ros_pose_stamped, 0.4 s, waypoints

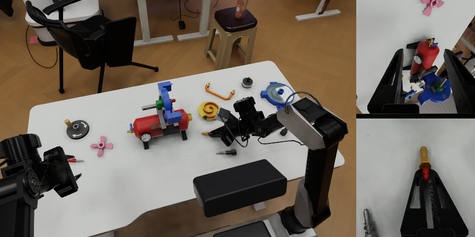R 364 -150 16, 38 66 -64, 83 -56 -8, 8. L 273 315 199, 50 -17 -85, 86 16 48, 46. Camera -51 109 805, 55 -16 -82, -27 -96 0
right_pose: {position: {x: 0.3636, y: -0.1498, z: 0.0162}, orientation: {x: -0.808, y: -0.412, z: -0.354, w: 0.228}}
right_gripper: {position: 0.0076}
left_pose: {position: {x: 0.2734, y: 0.3145, z: 0.1987}, orientation: {x: 0.637, y: 0.719, z: 0.110, w: 0.254}}
left_gripper: {position: 0.0456}

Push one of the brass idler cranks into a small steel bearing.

right_pose: {position: {x: 0.3639, y: -0.1495, z: 0.0290}, orientation: {x: -0.808, y: -0.412, z: -0.354, w: 0.228}}
right_gripper: {position: 0.0000}
left_pose: {position: {x: 0.2734, y: 0.3145, z: 0.1987}, orientation: {x: 0.638, y: 0.719, z: 0.109, w: 0.253}}
left_gripper: {position: 0.0460}
